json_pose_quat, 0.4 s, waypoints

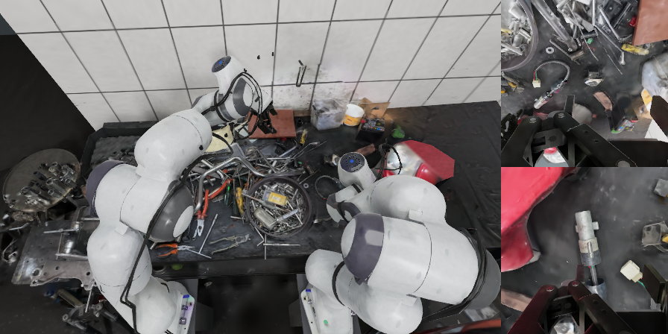R 345 -442 133, 11 -34 -93, -47 81 -36, 64. L 574 -133 320, 4 -50 -86, 99 -12 12, 78. Camera -94 -25 1127, 51 -1 -86, -4 -100 -2
{"right": {"position": [0.345, -0.442, 0.133], "rotation": [0.012, -0.248, 0.951, -0.184], "gripper": 0.064}, "left": {"position": [0.574, -0.133, 0.320], "rotation": [0.211, 0.732, 0.629, -0.154], "gripper": 0.078}}

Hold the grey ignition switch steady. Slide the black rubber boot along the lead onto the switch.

{"right": {"position": [0.370, -0.480, 0.075], "rotation": [0.002, -0.341, 0.922, -0.182]}, "left": {"position": [0.569, -0.202, 0.282], "rotation": [0.219, 0.785, 0.551, -0.181]}}
